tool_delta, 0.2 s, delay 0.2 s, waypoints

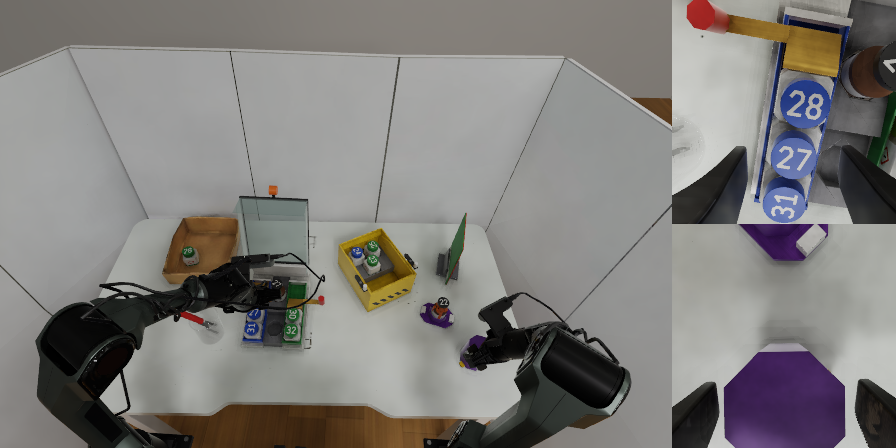R 370 854 338, -16 94 30, 89 0 46, 77. L -198 805 430, -3 95 32, 99 -1 12, 52. Camera 923, 1 76 65, 100 -2 0

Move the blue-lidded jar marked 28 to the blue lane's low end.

R500500499500499499459 L529508493495501521504
